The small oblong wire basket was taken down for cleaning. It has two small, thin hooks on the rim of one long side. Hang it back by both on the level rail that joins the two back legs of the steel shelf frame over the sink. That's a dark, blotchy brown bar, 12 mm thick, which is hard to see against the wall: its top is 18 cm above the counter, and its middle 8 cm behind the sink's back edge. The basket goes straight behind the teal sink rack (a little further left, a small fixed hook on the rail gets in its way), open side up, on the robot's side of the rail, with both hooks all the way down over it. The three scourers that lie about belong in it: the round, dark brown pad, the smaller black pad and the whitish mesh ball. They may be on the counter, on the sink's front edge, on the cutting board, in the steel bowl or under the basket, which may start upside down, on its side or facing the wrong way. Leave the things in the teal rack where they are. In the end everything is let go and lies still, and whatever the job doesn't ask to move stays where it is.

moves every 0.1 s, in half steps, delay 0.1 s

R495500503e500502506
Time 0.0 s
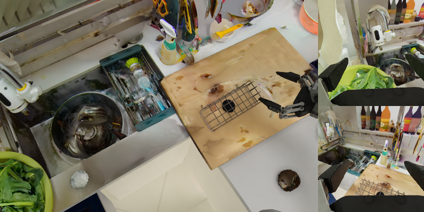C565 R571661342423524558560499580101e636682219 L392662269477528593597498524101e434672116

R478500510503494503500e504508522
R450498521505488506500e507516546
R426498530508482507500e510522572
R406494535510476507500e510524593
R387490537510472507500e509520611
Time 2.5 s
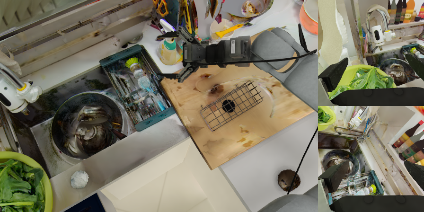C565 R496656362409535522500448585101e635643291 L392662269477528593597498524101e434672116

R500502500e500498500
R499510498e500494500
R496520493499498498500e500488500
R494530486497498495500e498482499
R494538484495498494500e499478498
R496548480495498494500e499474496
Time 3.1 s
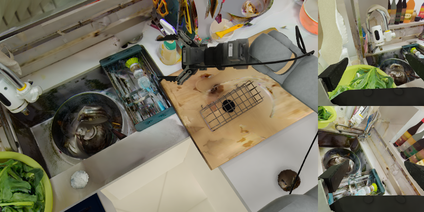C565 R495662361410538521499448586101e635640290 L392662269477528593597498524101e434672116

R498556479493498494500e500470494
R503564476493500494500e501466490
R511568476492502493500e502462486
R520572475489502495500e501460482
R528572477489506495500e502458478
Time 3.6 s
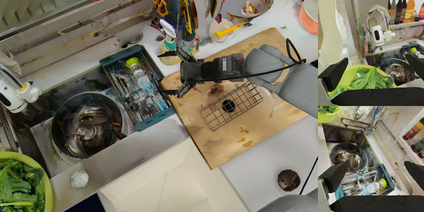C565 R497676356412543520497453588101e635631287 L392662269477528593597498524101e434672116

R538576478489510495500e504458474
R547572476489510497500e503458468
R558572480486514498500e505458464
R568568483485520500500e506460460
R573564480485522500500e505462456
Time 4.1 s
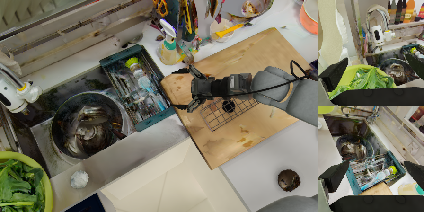C565 R508692353415546525506461592101e636622280 L392662269477528593597498524101e434672116

R579558480485524502500e506464452
R584550483486528504500e505468449
R589546483486532506500e506472445
R589542481485534508500e506476443
R592536479486536511500e505480443
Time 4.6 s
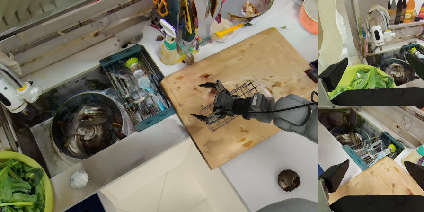C565 R529704351422547540530472591101e637613268 L392662269477528593597498524100e434672116

R590532479488536511500e505482441
R588528476488536513500e505488443
R584524477488538513500e505492443
R580522476490538514500e504494445
R571520473490536514500e503498449
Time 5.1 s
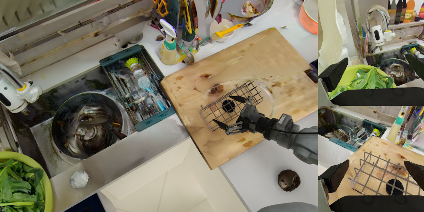C565 R554711346435544562563486576101e638610252 L392662269477528593597498524100e434672116

R567520472490534514500e502500452
R558514474492530512500e501502456
R549514475495528511500e501504463
R540512479495524511500e501504469
R529510479495518509500e501504475
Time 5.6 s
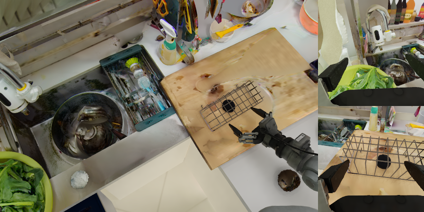C565 R569715341449542575582497557101e638610242 L392662269477528593597498524100e434672116

R523506486496514505500e499502481
R511504491499508504500e501502490
R501502496e501502496
hold
hold
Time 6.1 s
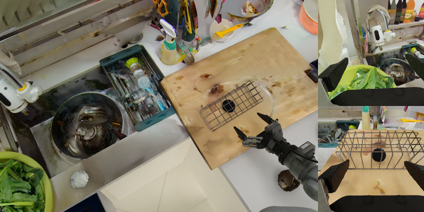C565 R573716339453541578586500552101e638610239 L392662269477528593597498524100e434672116

hold
hold
R498500499500500500460
R498500499500500500460
R498500499498500499460
R498500499498500499468
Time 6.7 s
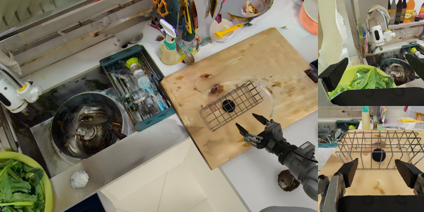C565 R573716339453541578586500551066e639610239 L392662269477528593597498524100e434672116

R498498499500500500480
R501500498500500500490
hold
hold
hold
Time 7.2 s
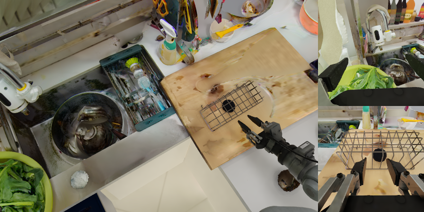C565 R572716339453542578586500552041e639611239 L392662269477528593597498524100e434672116

hold
R492514519
R483528535
R480526540e524552526
R483518537e519548512
R489510528
R492508521
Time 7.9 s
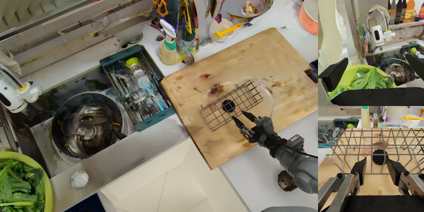C565 R568721346453542578586500552041e642618244 L392662269477528593597498524100e434672116

R499506510498500499460
R500502506498500499460
R501500504500500500470
R501500502502500501475
R503500503502500501475
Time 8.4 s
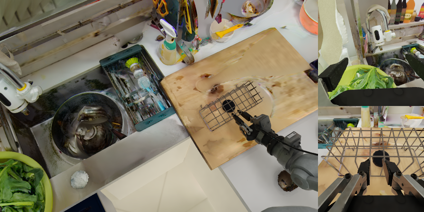C565 R568722347453542577586501552025e643620245 L392662269477528593597498524100e434672116

R501500502500500500475
R501466502
R501434502
R498412501
R492412500
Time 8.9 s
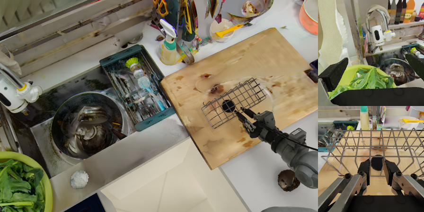C565 R569712347453543577586501551025e641616239 L392662269477528593597498524100e434672116

R494444500
R494478500
R496498499
R496498499
hold
R496498499
hold
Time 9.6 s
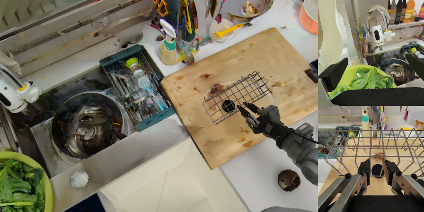C565 R568705348453542577586501552025e638612232 L392662269477528593597498524100e434672116

hold
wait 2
R503486509494496486490
R505472518485490473490
R507456525485486466490
R508454528487486467490
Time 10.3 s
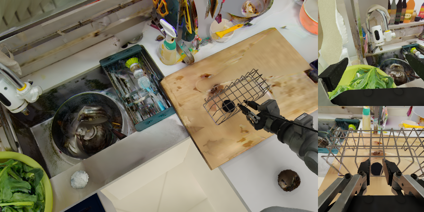C565 R568702349455556569582494557025e636607232 L392662269477528593597498524100e434672116

R514454531487488467490
R514454531485488466490
R514454531486488464490
R513456533487488467490
R511460533484488468490
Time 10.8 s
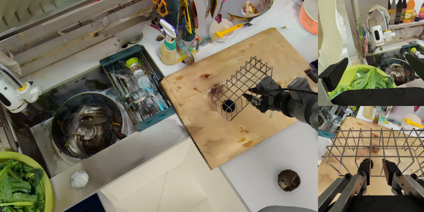C565 R570694354467576556572482567025e631599237 L392662269477528593597498524100e434672116

R513462533485488466490e443422566
R512466535485488466490e421408570
R517474532484490464490
R517480532484490464490
R515480534485488466490e392426568
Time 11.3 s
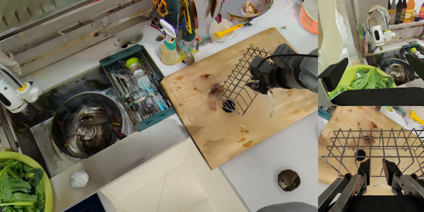C565 R572687359485590540557475578025e617583253 L392662269477528593597498524100e434672116

R515486534485488466490e369422567
R519492533484490464490
R516500530484490464490
R516500532484490464490e369470569
R514506531483488466490e352476569
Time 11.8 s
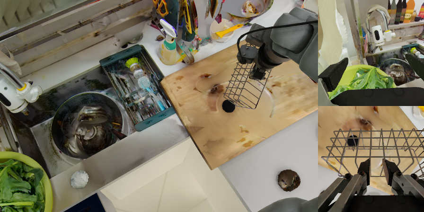C565 R575686365509596525540473588025e592571270 L392662269477528593597498524100e434672116

R517510532484488464490
R518518530484490464490
R512520531483490466490e388522569
R511524533483488466490e388532567
R515526534484488464490
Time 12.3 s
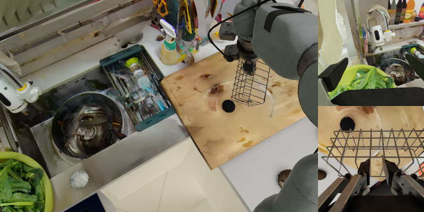C565 R577690370535593512523479595025e562572286 L392662269477528593597498524100e434672116

R516528532485488466490
R512528531485488466490
R510528530483488466490
R507530531483488466490
R509532534485488466490
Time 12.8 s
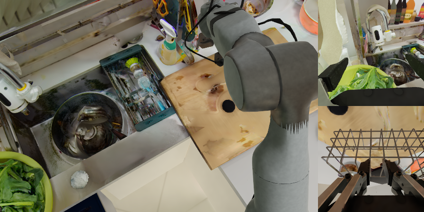C565 R580698376560580503508491599025e541584302 L392662269477528593597498524100e434672116

R509532532485488466490
R508548523490492476490
R505562518496494486490e492556539
R505556510498498493490e507540531
R500538506
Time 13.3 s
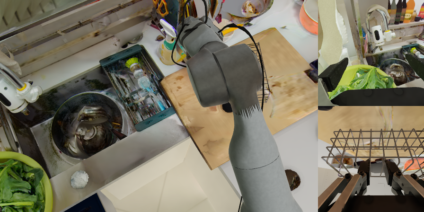C565 R581711380575566500499501600025e530601312 L392662269477528593597498524100e434672116

R502520509
R502508509504500499516
R503500505502500499516
R503496503502500499514
R504496501500500500505
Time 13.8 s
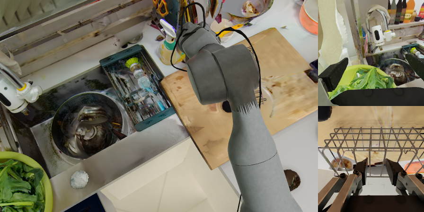C565 R581715381575566501499500600039e530604315 L392662269477528593597498524100e434672116

R504496501
R503496503
R503498503
R482480503
R464464502
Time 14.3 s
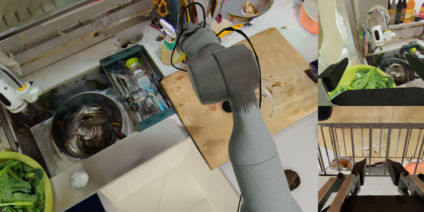C565 R581715381575566500499501600040e530604314 L392662269477528593597498524100e434672116

R455448505
R458444506
R470434503
R480426504
R490450505e508476486
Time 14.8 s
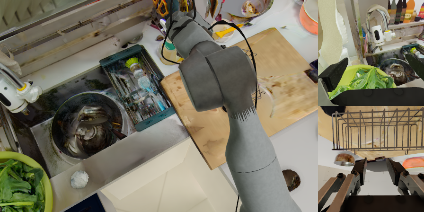C565 R573702380575566500499501600040e527599310 L392662269477528593597498524100e434672116

R496482505e509490497
R496504499
hold
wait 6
R515498492501502504500e516488496
R550502471500502515500e556456488
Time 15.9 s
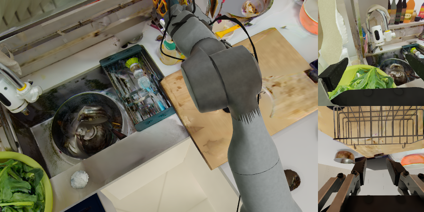C565 R572697381575566501499500600040e530595307 L392662269477528593597498524100e434672116

R582514441498502529500e609424472
R578536406494502542500e647412456
R541554389493498550500e656422445
R500558396496494549500e641442442
R483542424498496535500e594466457
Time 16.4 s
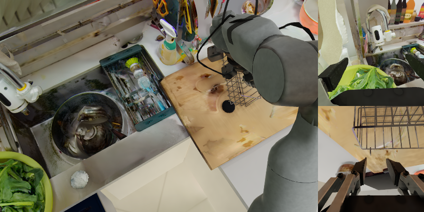C565 R585705365551586501497501600040e555580300 L392662269477528593597498524100e434672116

R489518461497498516500e540486479
R497502489
hold
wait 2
R500526500502500501491
R500552500502500501491
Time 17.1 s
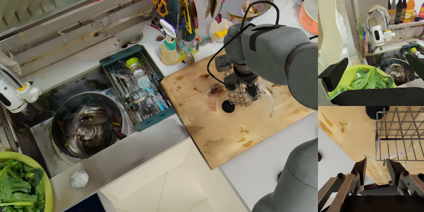C565 R583710358541591501496501600039e565577296 L392662269477528593597498524100e434672116

R500558492498500499494
R500550494e481520528
R501534498e476514518
R504522499
R502508501501500498467
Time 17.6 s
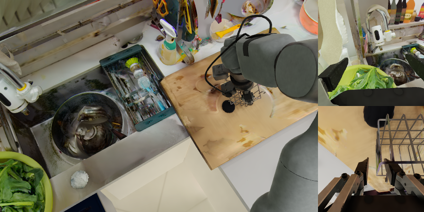C565 R583721358541591501496501600032e564581302 L392662269477528593597498524100e434672116

R500504500500500500467
R499500502500500500478
hold
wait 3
R500460500
R500420500
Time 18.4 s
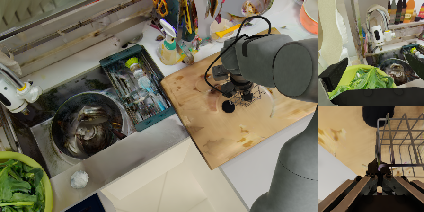C565 R583721357541591500496502600003e563581302 L392662269477528593597498524100e434672116

R502434509
R501474511
R501498502
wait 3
R517498513505486497498
R530498524508470494498
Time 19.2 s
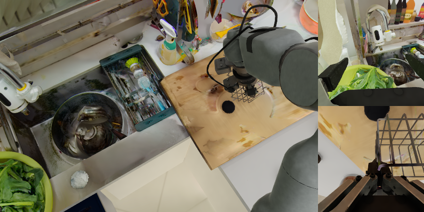C565 R584712359541591504492500600003e563577296 L392662269477528593597498524100e434672116

R537498524506464493498
R535500521506464493498
R535500523506464493498
R536500519506464493498e530492484
R535500521506464493498e532494484
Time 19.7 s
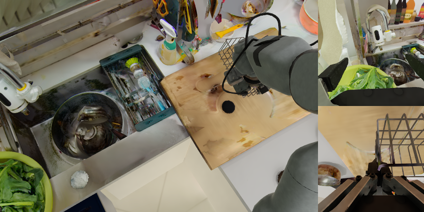C565 R593711366543588522461496592003e565575293 L392662269477528593597498524100e434672116

R534502519506466495498
R535502521506464495498
R538502520506464495498
R538502520506466495498
R538500520508466494498
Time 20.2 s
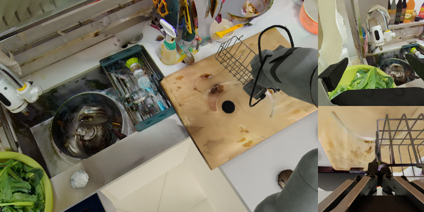C565 R601711373537583541432494573003e572574290 L392662269477528593597498524100e434672116

R537500522508466494498
R538502520506466493498
R540502520506466493498
R540500520506466495498
R541500523508466494498
